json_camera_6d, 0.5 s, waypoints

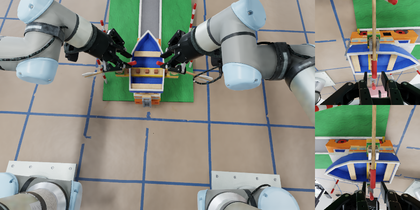R 23 -140 757, -58 19 79, -2 97 -25, 33. L -95 -141 757, 57 23 79, 5 -97 25, 34. Camera 900, 1 -39 -92
{"right": {"position": [0.023, -0.140, 0.757], "rotation": [0.814, 0.163, 0.557, -0.024, 0.968, -0.248], "gripper": 0.033}, "left": {"position": [-0.095, -0.141, 0.757], "rotation": [-0.821, 0.101, 0.561, 0.052, -0.967, 0.250], "gripper": 0.034}}

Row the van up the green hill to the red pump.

{"right": {"position": [0.011, -0.135, 0.774], "rotation": [0.814, 0.166, 0.556, -0.027, 0.968, -0.250], "gripper": 0.034}, "left": {"position": [-0.085, -0.136, 0.772], "rotation": [-0.822, 0.102, 0.561, 0.051, -0.967, 0.250], "gripper": 0.034}}
